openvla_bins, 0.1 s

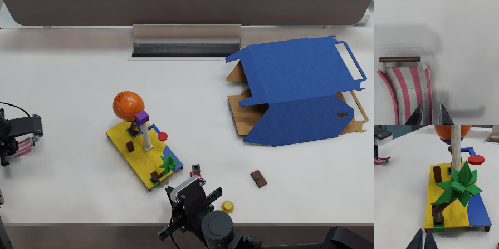R -38 155 799, -63 -49 61, 77 -47 43, 6. L -470 71 945, -1 55 84, 32 80 -52, 17. Camera 867, -1 -53 -85

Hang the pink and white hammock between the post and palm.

130 127 126 130 120 139 19 128 128 128 128 128 128 47
